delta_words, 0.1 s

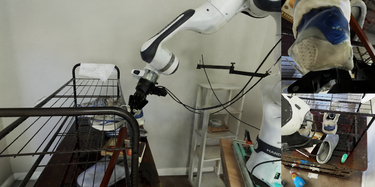R -31 288 676, -40 83 -39, 54 -13 -83, 15. Camera 512, 1 27 96, 100 -5 0

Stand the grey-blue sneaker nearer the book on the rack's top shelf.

R right 2 up 2 near 2 tipnear 1 close 15
